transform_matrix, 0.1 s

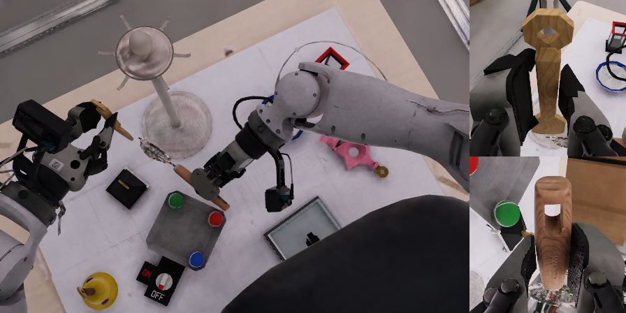R 359 15 147, -21 87 -45, -9 44 89, 23. L 481 98 363, 50 -83 -24, -85 -52 0, 14. Camera 195 35 1134, 19 -10 -98, -45 -89 0
right matrix: -0.975 -0.087 -0.205 0.359 -0.222 0.442 0.869 0.015 0.015 0.893 -0.451 0.147; gripper: 0.023
left matrix: 0.123 -0.855 0.504 0.481 -0.207 -0.519 -0.829 0.098 0.971 -0.002 -0.240 0.363; gripper: 0.014

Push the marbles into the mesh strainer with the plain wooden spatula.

right matrix: -0.941 -0.202 -0.273 0.364 -0.339 0.509 0.791 0.007 -0.021 0.837 -0.547 0.130; gripper: 0.008
left matrix: 0.122 -0.855 0.505 0.481 -0.205 -0.519 -0.830 0.098 0.971 -0.003 -0.239 0.363; gripper: 0.000
